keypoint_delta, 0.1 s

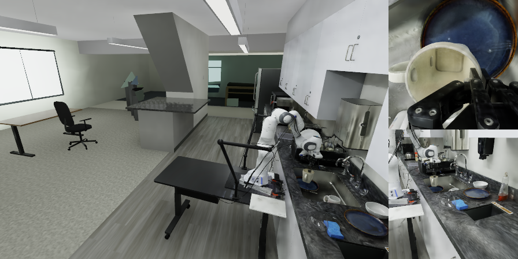R 1102 965 1626, -2 100 -2, 70 2 72, 7. Camera 1137, 0 32 95, 100 0 0

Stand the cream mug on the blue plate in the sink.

R512529526506500508496499496
